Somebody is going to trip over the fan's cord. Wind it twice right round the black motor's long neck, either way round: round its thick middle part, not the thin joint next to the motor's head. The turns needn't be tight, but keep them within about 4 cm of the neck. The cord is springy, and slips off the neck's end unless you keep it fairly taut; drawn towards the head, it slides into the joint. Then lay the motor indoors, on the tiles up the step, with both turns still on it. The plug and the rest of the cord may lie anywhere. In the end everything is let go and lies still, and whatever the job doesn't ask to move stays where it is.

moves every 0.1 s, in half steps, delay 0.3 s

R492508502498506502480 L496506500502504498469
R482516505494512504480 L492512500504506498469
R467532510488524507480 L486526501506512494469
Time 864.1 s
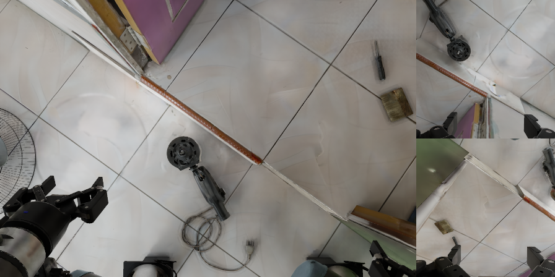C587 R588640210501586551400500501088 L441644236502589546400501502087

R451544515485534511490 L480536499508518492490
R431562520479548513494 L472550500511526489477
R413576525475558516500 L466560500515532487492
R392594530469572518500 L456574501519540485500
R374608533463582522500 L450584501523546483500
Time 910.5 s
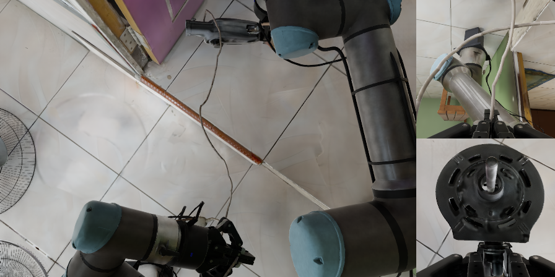C587 R540697337507599508491508401028 L526657195582548469536499593004

R515438517500496506490 L528748502496500494496
R500434500498494506490 L515748511496494494496
R487430485498494506490 L505748520498490492496
R476434473498494506490 L495728524498486494496
R470438468498494504490 L488708529498484494496
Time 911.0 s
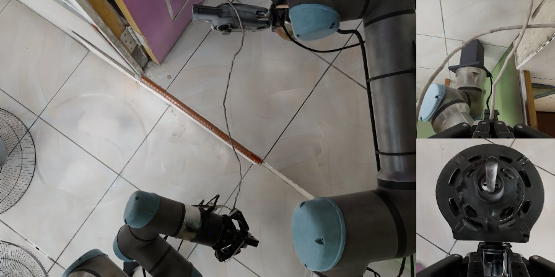C587 R545689342504600508490508401028 L533694194583544467537500593004

R470444468498494504490 L486670527498484496496
R470448470500494504490 L483636525500486498496
R479462477 L487590519500490500496
R485474485 L491554513500494500496
R489482491 L494530506
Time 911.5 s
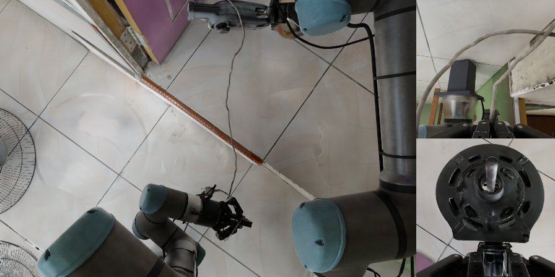C587 R542680339501600506493506400028 L533727198587541472531500595004

R494488494 L496514504
R496494496 L498508502
R498496498 L498504502
hold
hold
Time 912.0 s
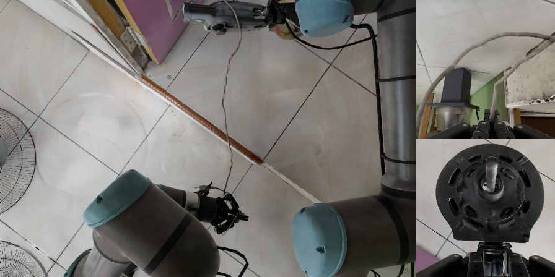C587 R540677337500600507495507400028 L532735200588541475528499596004

hold
hold
hold
hold
hold
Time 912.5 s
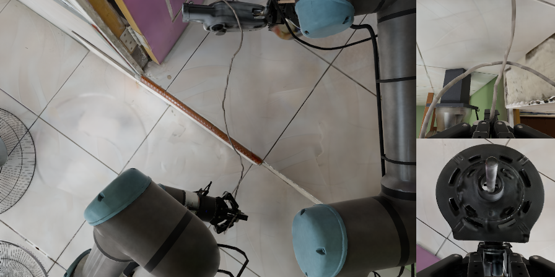C587 R540676336500600507495507400028 L532736200588541475528500596004

hold
hold
hold
hold
hold
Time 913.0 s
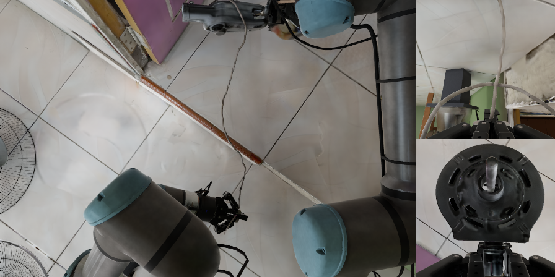C587 R540676336500600507495507400028 L532736200588541475528500596004

hold
hold
hold
hold
hold
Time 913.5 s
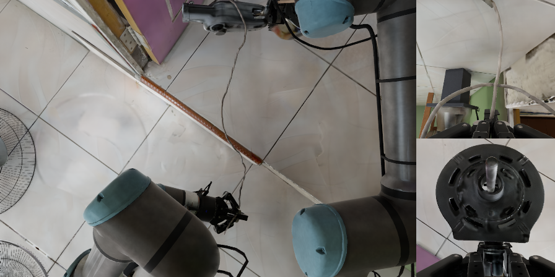C587 R540676337500600507495507400028 L532736200588541475528500596004

hold
hold
R493492490 L494520506500496500496
R485484483500498500490 L489540513500492500496
R465464458498492500490 L469576526500484500496
R448444437498488500490 L454606539500478500496
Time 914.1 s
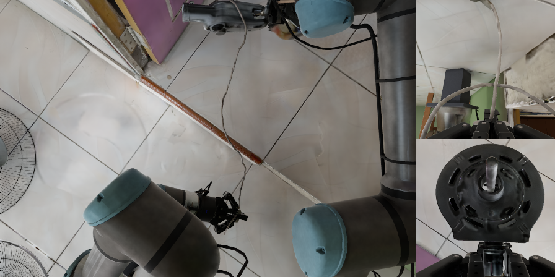C587 R540676337500600507495507400028 L532736200588541475528500596004

R420416401496476502490 L421636561500466502496
R398396374496468502490 L397658580500458502496
R383376347496458502490 L370656604500450502496
R376364329496450502490 L351650619500444502496
R387358310496446504490 L336622638500442500496
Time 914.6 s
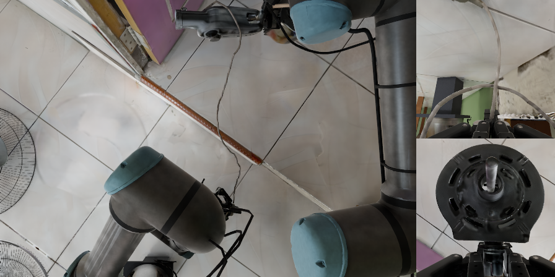C587 R536672332500600506498506400028 L528745203589541481521499598004

R400354300494444504490 L325596653500440500496
R436362291494448506490 L319560667500440498496
R463370288492452508490 L316532679500442496496
R502396292492456508490 L319500689500446496496
R530418296495460510490 L323476697502450496496
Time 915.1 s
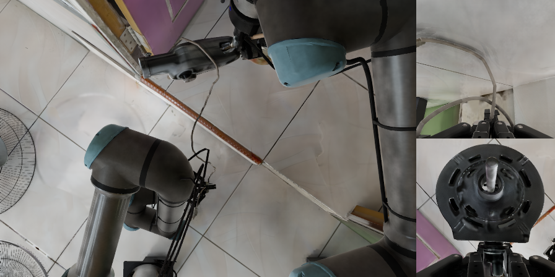C587 R517651305497600503524504403028 L505767224591542509490499600004

R557444308494462508490 L331442698500458498496
R575464317496464506490 L337414696500464500496
R588492333498468504490 L343388688496476506496
R593516342500470502490 L346370681495484512496
R590538354500472500490 L351346665493490516496
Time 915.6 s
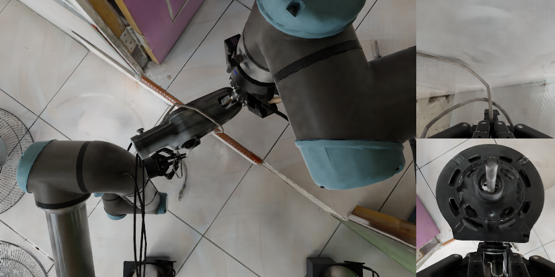C587 R518636275492600498545502411028 L479768252585540533464500593004

R586554365502474498490 L357328651491496519496
R575570377502478496490 L365308630491500519496
R568582388502480494490 L372292612491502517496
R556592401502484494490 L383276591493506514496
R547598409502486492490 L392266576495506514496
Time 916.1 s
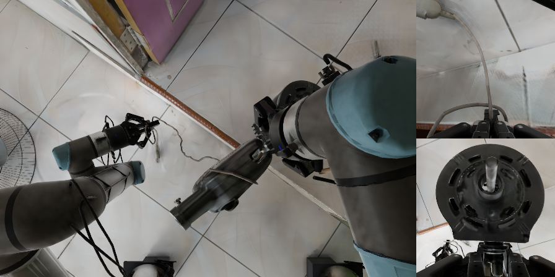C587 R530637254492600497558502418028 L458751277580545539456500590004

R532594424502490494490 L411276559495508512496
R520588437502494494490 L427292546497508510496
R511572451502496496490 L446328531496506508496
R506560462 L461360520498504506496
R502540474 L475406512
